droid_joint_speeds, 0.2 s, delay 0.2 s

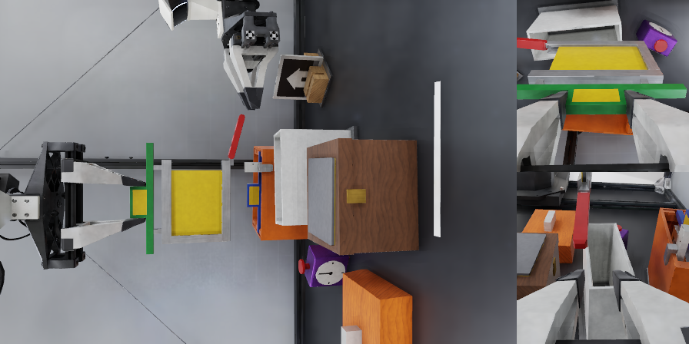R joints -47 14 52 -49 -69 13, 188 -86 144, 3 100 -7, 100 -2 7, 20. L joints 22 19 -35 1 106 112, 169 52 303, 2 0 -100, 0 100 0, 40. Camera -297 11 227, 98 1 -17, -17 0 -98

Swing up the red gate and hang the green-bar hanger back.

[0.03, -0.44, 0.01, -0.13, 0.32, 0.36, 0.66, 0.00, 0.00, 0.00, 0.00, 0.00, 0.00, 1.00]
